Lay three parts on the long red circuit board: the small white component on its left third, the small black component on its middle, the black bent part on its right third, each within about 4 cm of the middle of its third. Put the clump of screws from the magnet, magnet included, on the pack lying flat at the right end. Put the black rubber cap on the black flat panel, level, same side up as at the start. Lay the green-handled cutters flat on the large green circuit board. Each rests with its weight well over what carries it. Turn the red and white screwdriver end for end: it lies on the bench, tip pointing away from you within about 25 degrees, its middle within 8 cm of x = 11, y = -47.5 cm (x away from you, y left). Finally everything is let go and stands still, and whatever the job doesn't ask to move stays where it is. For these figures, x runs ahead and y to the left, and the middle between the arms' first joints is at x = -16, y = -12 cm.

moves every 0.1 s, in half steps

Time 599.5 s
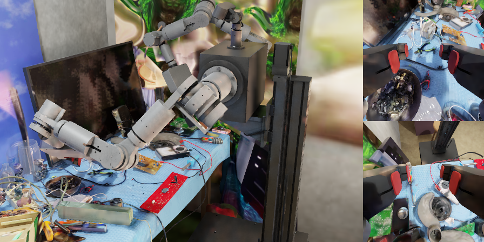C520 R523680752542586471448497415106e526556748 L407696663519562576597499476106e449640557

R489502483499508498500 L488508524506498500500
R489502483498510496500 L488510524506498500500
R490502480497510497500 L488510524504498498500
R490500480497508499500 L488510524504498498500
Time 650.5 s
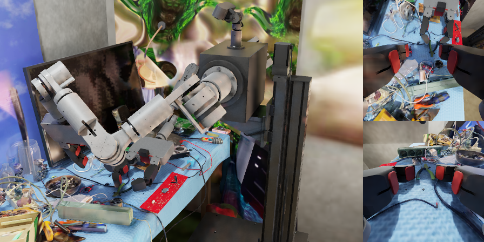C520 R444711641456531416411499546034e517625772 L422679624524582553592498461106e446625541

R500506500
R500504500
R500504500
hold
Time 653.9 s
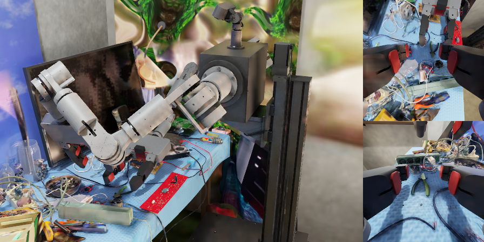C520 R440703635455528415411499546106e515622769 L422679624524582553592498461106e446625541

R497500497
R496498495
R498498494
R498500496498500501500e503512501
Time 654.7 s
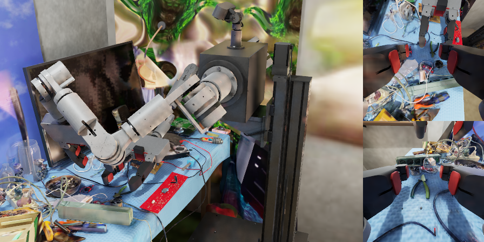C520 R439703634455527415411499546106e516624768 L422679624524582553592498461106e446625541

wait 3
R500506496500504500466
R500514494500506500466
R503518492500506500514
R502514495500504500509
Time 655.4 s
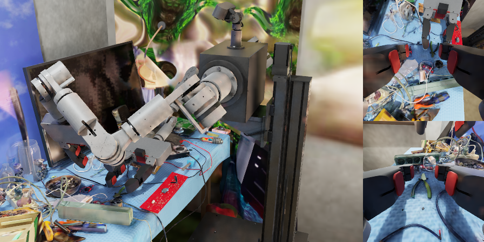C520 R439705632452527416413499549063e517628768 L422679624524582553592498461106e446625541

R502512495499504498500
R500512496500504500521
R501506497
R501506497500500500508
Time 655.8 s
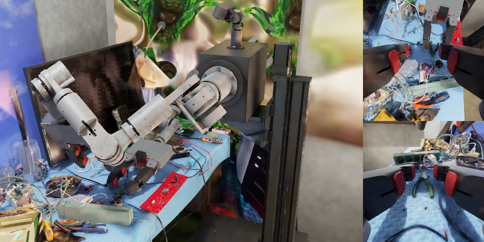C520 R440707632451527417414499551069e518631768 L422679624524582553592498461106e446625541

R499508498500500500511e497496486
R499506498
R498508501500502500521
R499506498
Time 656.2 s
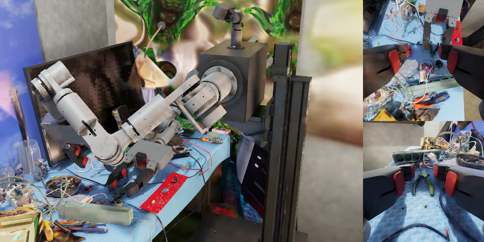C520 R439709632450528418414499552067e518631766 L422679624524582553592498461106e446625541

R499506498500500500506
R500504500500500500518
R502504499
R500506500500500500513
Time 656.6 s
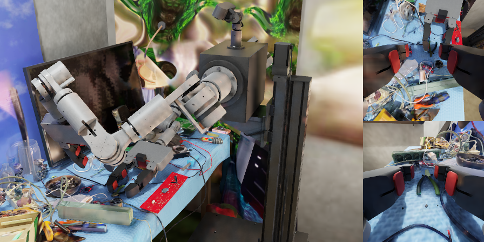C520 R440710632450527418414500552075e518632766 L422679624524582553592498461106e446625541

R500504500500500500505
R500504500
R500504500500500500518
R500504500
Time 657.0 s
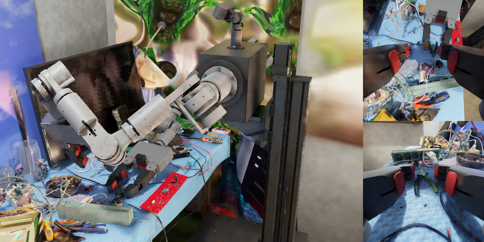C520 R439711632450527418415499552064e519632765 L422679624524582553592498461106e446625541

R502506499500498500505
R500506500500500500521
R502504499
R502508499500500500512
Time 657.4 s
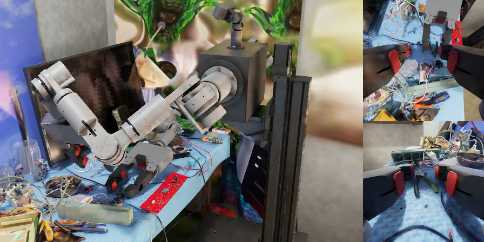C520 R439711631450527418415500552077e519633764 L422679624524582553592498461106e446625541

R500506500
R500502500500500500505
hold
R501504502502500499508
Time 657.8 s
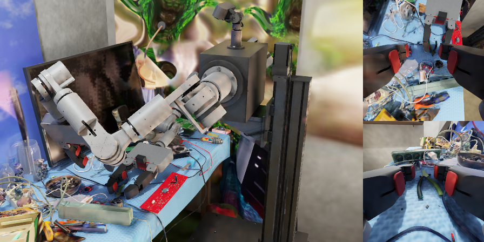C520 R439711631450526417414500552071e519633764 L422679624524582553592498461106e446625541

hold
hold
hold
hold
R499502503500494500500
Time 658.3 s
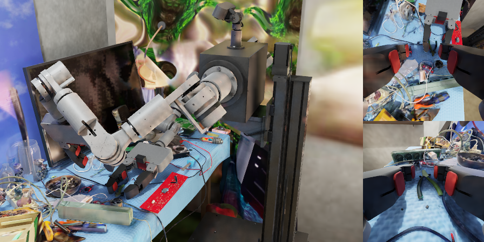C520 R439711631451526417414500551073e519633763 L422679624524582553592498461106e446625541

R500502504500490500500
R502502504500492500500
R501500502500492500500
R500500504501490502500
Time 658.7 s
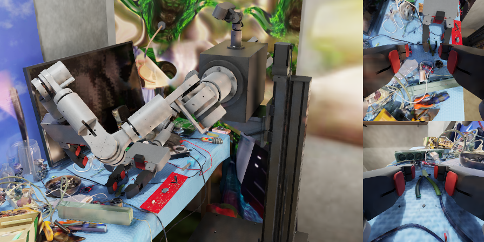C520 R440711631456526414411500546070e517630760 L422679624524582553592498461106e446625541

R502502504502492499505
R502502504502492499500
R502504504500490500500
R501504502500492500500
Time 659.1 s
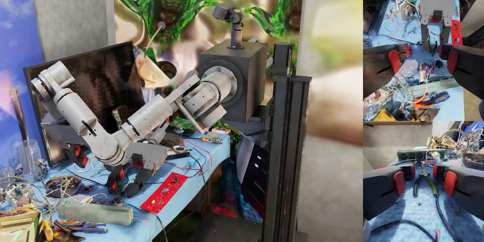C520 R439711632462526411408500539070e517629755 L422679624524582553592498461106e446625541

hold
hold
hold
hold
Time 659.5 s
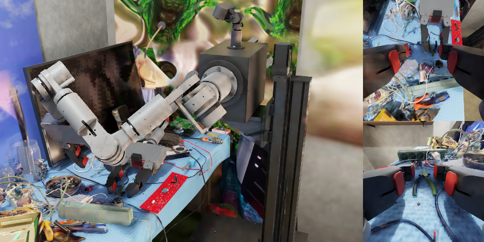C520 R439711632463526411408500539071e517629754 L422679624524582553592498461106e446625541

R502502504501500502460
R502504506500500500460
R500504504500500500475
R501504502500500500479
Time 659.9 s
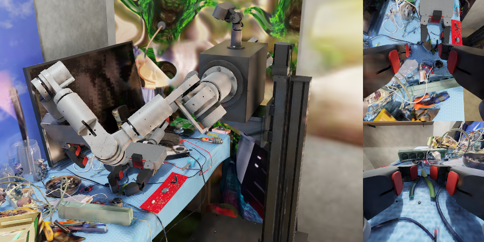C520 R440711632463526411408500538021e517630754 L422679624524582553592498461106e446625541

R502506504501500502491
R502506504501500502495
R501506502
R501506502
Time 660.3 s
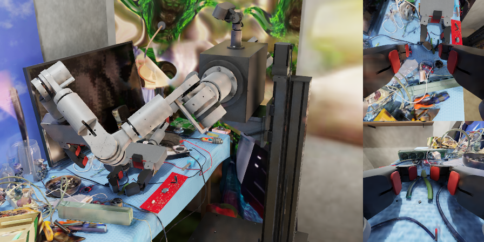C520 R440711632463526411408500539015e518631754 L422679624524582553592498461106e446625541

R499506503
R498506501
R500506500
R501506502
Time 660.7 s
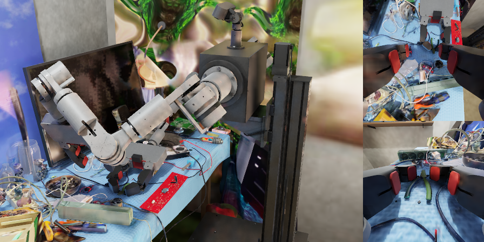C520 R440712632463525411408501539012e518631753 L422679624524582553592498461106e446625541

R499504503
R499504503
R501506502
R501506502
R501504502
R501504502
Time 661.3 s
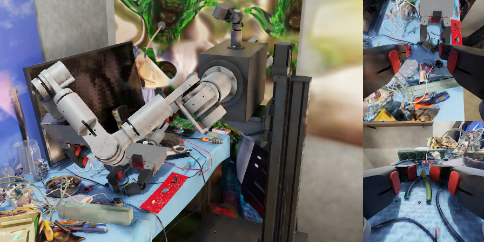C520 R440712632463525411408501539011e518631753 L422679624524582553592498461106e446625541

R499506503
R499506503
R499504503
R501504502
